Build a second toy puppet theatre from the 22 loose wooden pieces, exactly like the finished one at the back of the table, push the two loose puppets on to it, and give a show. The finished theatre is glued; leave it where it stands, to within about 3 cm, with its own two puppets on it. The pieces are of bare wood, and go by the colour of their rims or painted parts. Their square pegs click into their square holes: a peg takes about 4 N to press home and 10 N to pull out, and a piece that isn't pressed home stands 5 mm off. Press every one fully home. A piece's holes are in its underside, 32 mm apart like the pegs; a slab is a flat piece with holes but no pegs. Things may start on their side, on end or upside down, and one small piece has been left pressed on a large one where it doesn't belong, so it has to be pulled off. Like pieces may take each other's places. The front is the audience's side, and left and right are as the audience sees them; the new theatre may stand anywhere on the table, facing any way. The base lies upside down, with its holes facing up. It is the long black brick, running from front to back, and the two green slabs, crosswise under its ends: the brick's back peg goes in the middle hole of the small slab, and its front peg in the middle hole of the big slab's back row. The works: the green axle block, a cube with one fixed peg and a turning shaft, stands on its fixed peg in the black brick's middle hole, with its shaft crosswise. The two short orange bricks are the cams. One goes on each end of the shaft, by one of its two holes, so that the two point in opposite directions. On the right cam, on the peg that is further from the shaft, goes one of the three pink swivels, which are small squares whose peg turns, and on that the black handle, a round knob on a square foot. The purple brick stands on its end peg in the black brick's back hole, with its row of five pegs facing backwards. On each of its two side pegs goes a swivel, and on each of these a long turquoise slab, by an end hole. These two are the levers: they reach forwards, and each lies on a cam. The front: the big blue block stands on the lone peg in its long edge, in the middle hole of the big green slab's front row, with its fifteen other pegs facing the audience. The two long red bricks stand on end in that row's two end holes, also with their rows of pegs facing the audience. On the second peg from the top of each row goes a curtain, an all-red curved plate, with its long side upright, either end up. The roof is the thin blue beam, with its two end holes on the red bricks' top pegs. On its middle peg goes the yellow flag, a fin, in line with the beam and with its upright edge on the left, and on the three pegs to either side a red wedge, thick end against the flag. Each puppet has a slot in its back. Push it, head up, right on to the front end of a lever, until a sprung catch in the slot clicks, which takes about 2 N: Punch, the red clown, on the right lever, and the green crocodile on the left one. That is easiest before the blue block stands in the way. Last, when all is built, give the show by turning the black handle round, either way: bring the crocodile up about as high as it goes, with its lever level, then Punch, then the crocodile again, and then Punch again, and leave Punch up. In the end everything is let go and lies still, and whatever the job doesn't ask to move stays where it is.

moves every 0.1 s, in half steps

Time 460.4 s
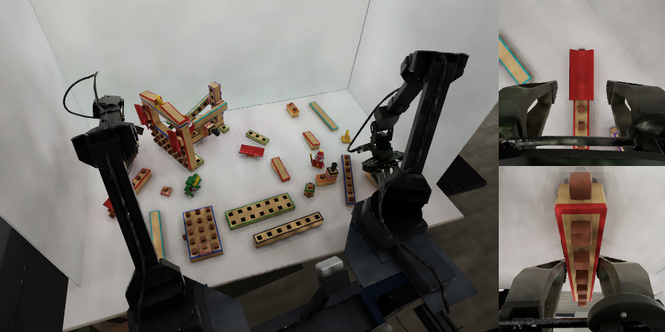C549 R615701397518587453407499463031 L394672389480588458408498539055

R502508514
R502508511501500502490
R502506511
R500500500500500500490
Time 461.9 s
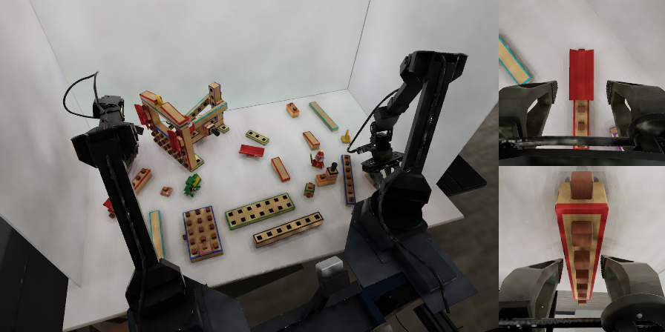C549 R615701396518586452407498463043 L394672389480588458408498539055

R500500506
R500498506
hold
hold
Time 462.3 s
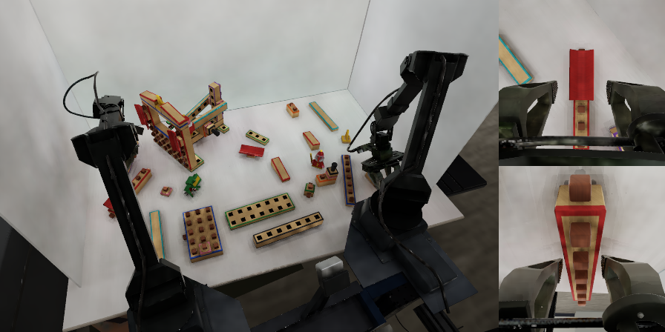C549 R615701397517587453407499463044 L394672389480588458408498539055

hold
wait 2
R495480504496498501500
R489460509492498499500
R484444524496500498500
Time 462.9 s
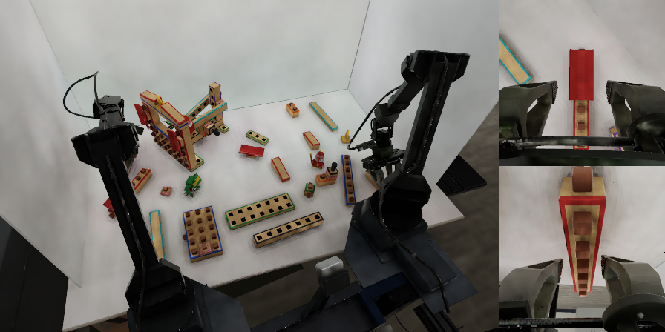C549 R614697397517585450407498463044 L394672389480588458408498539055

R476436539500502497500
R460436561515520490514
R442440574525538483514
R420446582534556481513
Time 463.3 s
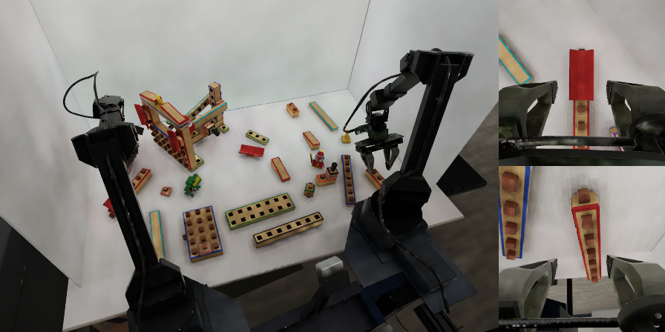C549 R607686406516588455402507480058 L394672389480588458408498539055

R406450587540566482507
R395456583539572487500
R386460579539574493500
R381462573536574498500
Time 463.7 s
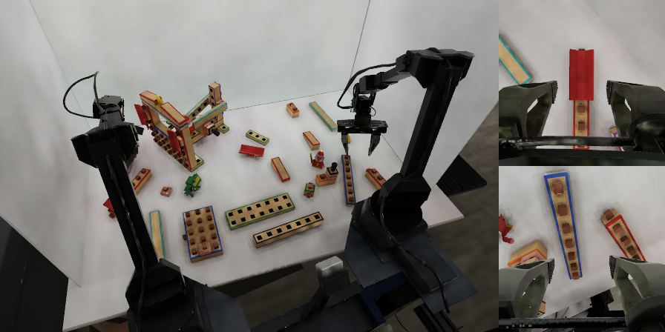C549 R591679417508595469404515523063 L394672389480588458408498539055

R374464571532572504500
R367470567529570512500
R363474562527568516500
R357480557523568520500
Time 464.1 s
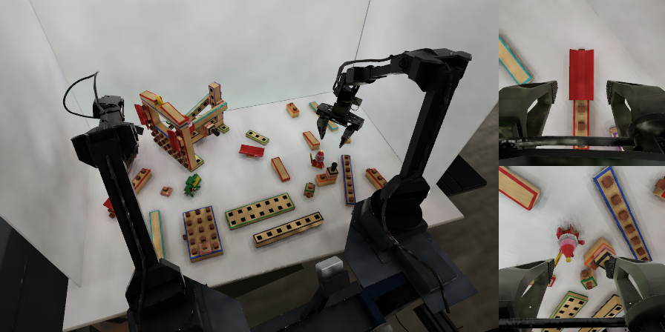C549 R570674426492598485425504566063 L394672389480588458408498539055

R353484556519568526500
R350492550514568528500
R352498546508570530500
R353512537502570533500
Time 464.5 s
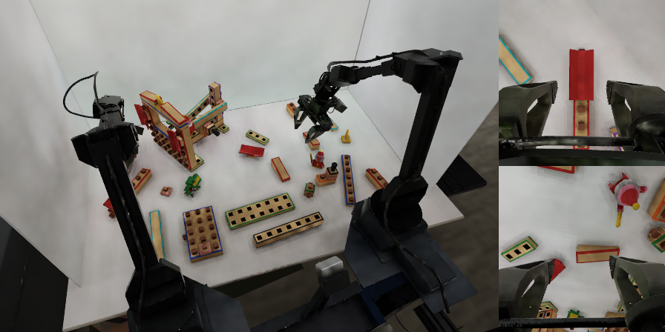C549 R542673434471596501467489594063 L394672389480588458408498539055

R354520536499570533500
R360534531494570529500
R362544527491570529500
R382558522488556523500
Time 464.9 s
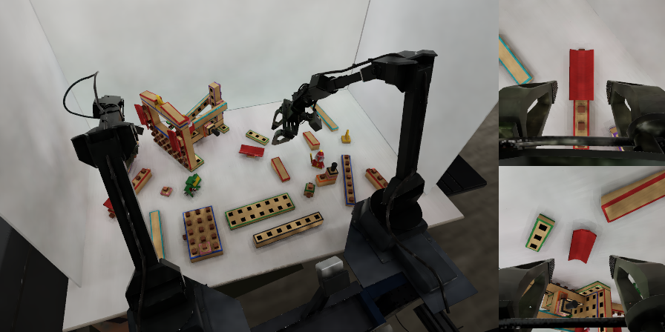C549 R518679437457589512511492599063 L394672389480588458408498539055

R402570518489544518500
R435566516492524509500
R458558512494510505500
R478532511
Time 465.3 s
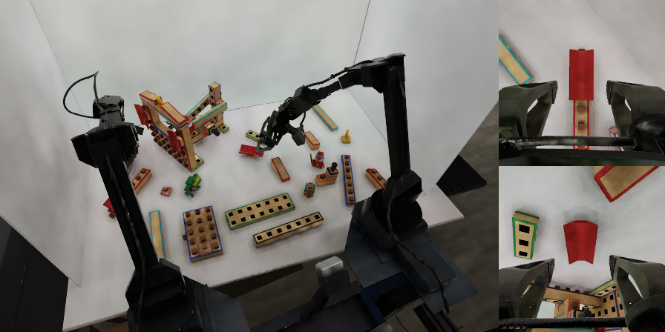C549 R508689438453587514525499597063 L394672389480588458408498539055

R487514509
R491504508
R492502507
R492502507
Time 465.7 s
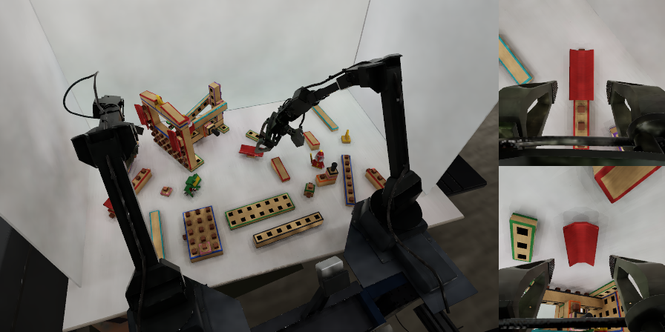C549 R508690439453587513526500597063 L394672389480588458408498539055

R492502507
R493500504
hold
hold
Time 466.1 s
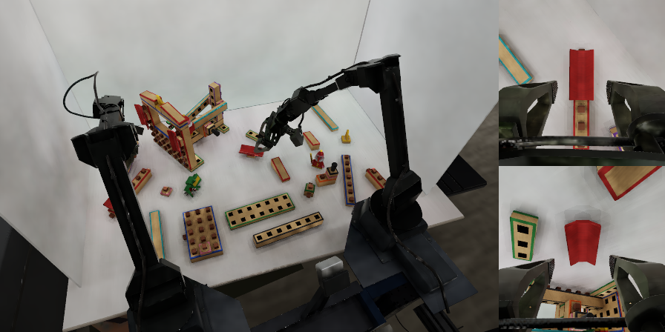C549 R507691439453587514526499597063 L394672389480588458408498539055

hold
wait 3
R493514501
R483526504503500497500
R475538505
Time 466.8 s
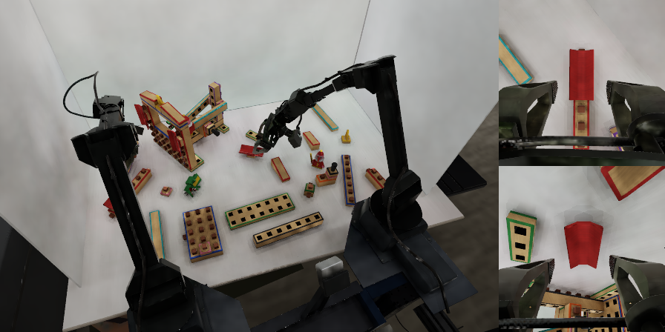C549 R505694440453587514525498597063 L394672389480588458408498539055

R473544505
R477542507
R481538506498500501500
R490522503
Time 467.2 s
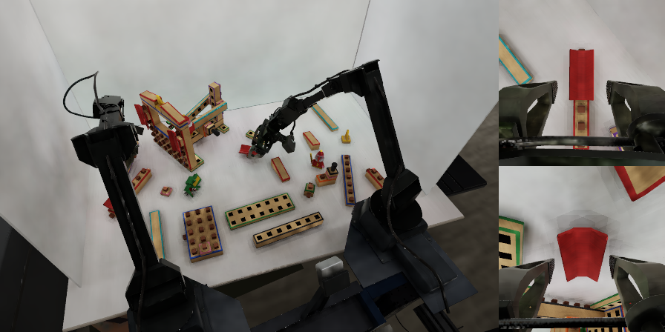C549 R501701441454588514525498597063 L394672389480588458408498539055

R497508503
hold
hold
hold
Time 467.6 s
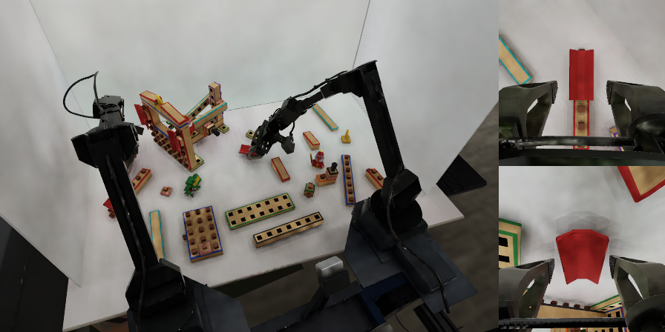C549 R501702441453587514525498597063 L394672389480588458408498539055

R498498501500500500460
R501500502500500500460
R500500500500500500460
R500500500500502500460
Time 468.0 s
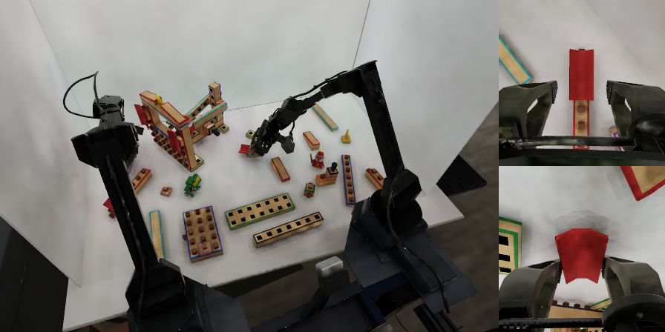C549 R501702441453587514525498597043 L394672389480588458408498539055

R502500499500500500460
R502500499500500500460
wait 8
R502478496497500500490
R502454490494500500490
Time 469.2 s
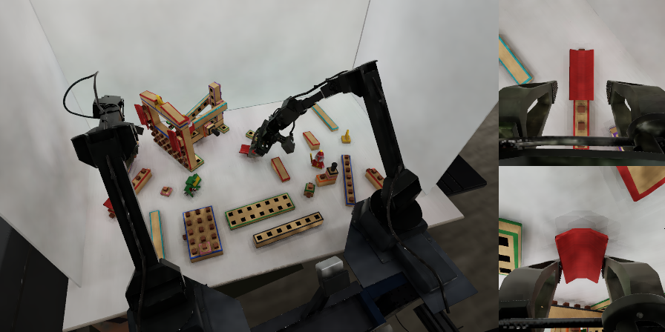C549 R501701440454588513526499597043 L394672389480588458408498539055

R519424486496482495490
R538406483501466492490
R577412473504440486490
R606422467508420482490
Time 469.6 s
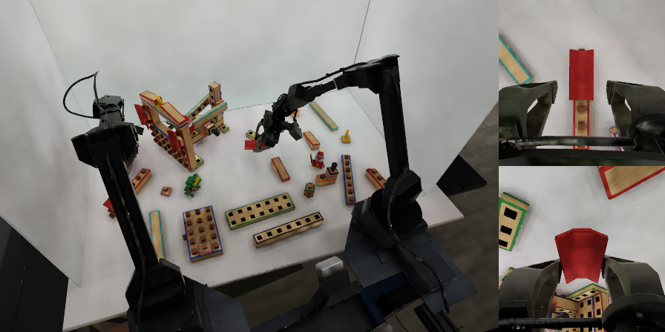C549 R506689436456590503505499600043 L394672389480588458408498539055

R626434463507412481490
R631442459504412480490
R635446460501416483490
R637446463500418484490
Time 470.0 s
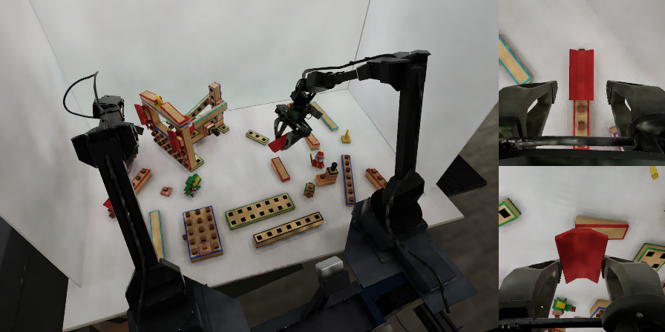C549 R530678428472595484444497583043 L394672389480588458408498539055

R644448465498422486490
R647450468497424487490
R654456473494428490490
R658462475492432491490
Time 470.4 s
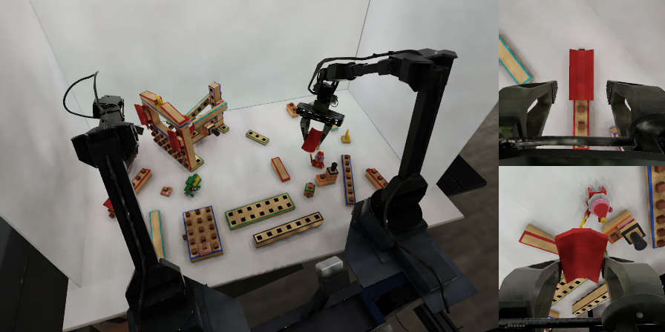C549 R556670423490596473411503545043 L394672389480588458408498539055

R662478474491436492490
R662488471489438494490
R662506464486438496490
R659518458483440499490
